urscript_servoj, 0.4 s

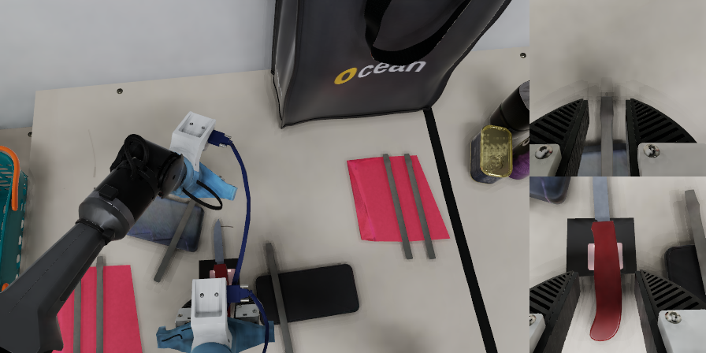R joints 77 110 -64 -43 53 109, 202 31 24, 53 -4 -85, -6 -100 1, 48. L joints -32 118 -89 2 50 -4, 411 53 31, 24 -12 -96, -45 -89 0, 30. Camera 164 -40 733, 33 -3 -94, -11 -99 -1
servoj([1.3491, 1.9133, -1.1167, -0.7466, 0.9184, 1.9007]) # right
rq_move(128) # right
servoj([-0.5646, 2.0681, -1.5614, 0.0267, 0.8699, -0.0769]) # left
rq_move(175) # left

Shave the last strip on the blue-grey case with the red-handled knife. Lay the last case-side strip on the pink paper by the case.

servoj([1.3414, 1.9284, -1.0967, -0.7638, 0.8760, 1.9301]) # right
rq_move(170) # right
servoj([-0.5657, 2.0821, -1.5359, 0.0328, 0.8313, -0.0719]) # left
rq_move(203) # left
